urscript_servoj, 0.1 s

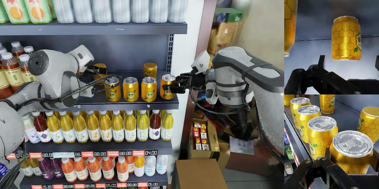R joints 23 -11 -10 -115 72 125 85, 567 21 70, 30 88 -36, 95 -32 1, 66. L joints -12 -31 19 -134 -3 164 12, 580 354 94, 87 -3 -50, 4 100 0, 89. Camera -108 2 474, 81 16 -57, 19 -98 0
servoj([0.4065, -0.1902, -0.1748, -2.0073, 1.2628, 2.1866, 1.4896]) # right
rq_move(65) # right
servoj([-0.2126, -0.5390, 0.3236, -2.3428, -0.0483, 2.8701, 0.2168]) # left
rq_move(0) # left

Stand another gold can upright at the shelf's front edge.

servoj([0.4146, -0.2110, -0.1741, -2.0498, 1.3020, 2.2102, 1.4659]) # right
rq_move(179) # right
